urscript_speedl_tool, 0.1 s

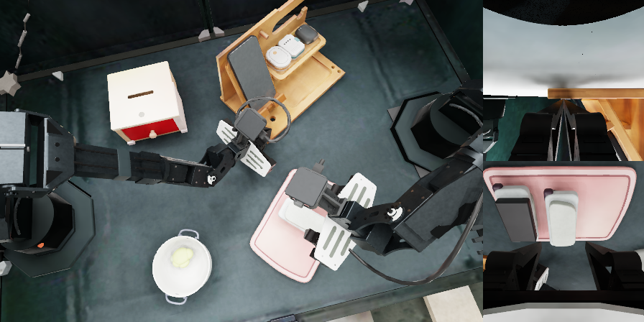R 113 555 73, -32 93 18, -53 -2 -85, 54. L 33 642 287, 63 45 63, -71 0 71, 0. Camera 665, -4 95 32, 100 5 0

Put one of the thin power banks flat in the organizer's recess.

speedl(in_tool([0.000, 0.000, 0.000, 0.00, 0.00, 0.00]), a=5) # right
rq_move(1) # right
speedl(in_tool([0.009, 0.002, 0.001, 0.02, -0.07, 0.02]), a=5) # left
rq_move(255) # left
